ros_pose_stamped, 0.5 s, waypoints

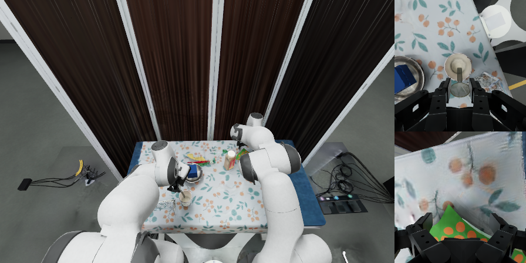R 683 -256 31, -2 0 -100, -22 -98 1, 85. L 328 174 195, -9 -17 -98, -92 39 1, 27. Camera -100 64 1124, 66 2 -75, 2 -100 -1
right_pose: {position: {x: 0.6827, y: -0.2560, z: 0.0307}, orientation: {x: 0.994, y: -0.111, z: -0.011, w: 0.002}}
right_gripper: {position: 0.0847}
left_pose: {position: {x: 0.3279, y: 0.1737, z: 0.1946}, orientation: {x: 0.551, y: -0.829, z: 0.048, w: 0.084}}
left_gripper: {position: 0.0275}

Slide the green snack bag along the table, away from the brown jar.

right_pose: {position: {x: 0.6315, y: -0.2633, z: 0.0142}, orientation: {x: 0.995, y: -0.104, z: -0.003, w: -0.001}}
right_gripper: {position: 0.0849}
left_pose: {position: {x: 0.3316, y: 0.1685, z: 0.1359}, orientation: {x: 0.544, y: -0.832, z: 0.055, w: 0.089}}
left_gripper: {position: 0.0003}
